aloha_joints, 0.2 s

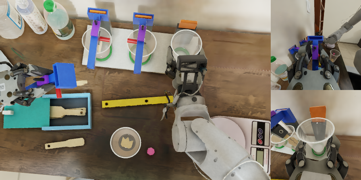R joints -60 -57 24 -89 -32 38 -19, 508 -95 101, 96 20 -17, 19 -98 -11, 72. L joints 91 -35 -75 -94 69 -53 48, 345 205 270, 31 -93 17, -95 -32 1, 19. Camera 227 -1 1007, 16 2 -99, 14 -99 0
[1.595, -0.608, -1.308, -1.640, 1.210, -0.932, 0.837, 0.16, -1.048, -0.994, 0.412, -1.560, -0.567, 0.658, -0.332, 0.60]

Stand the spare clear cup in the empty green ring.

[1.595, -0.608, -1.308, -1.640, 1.210, -0.932, 0.837, 0.00, -1.053, -1.007, 0.413, -1.534, -0.566, 0.648, -0.346, 0.59]
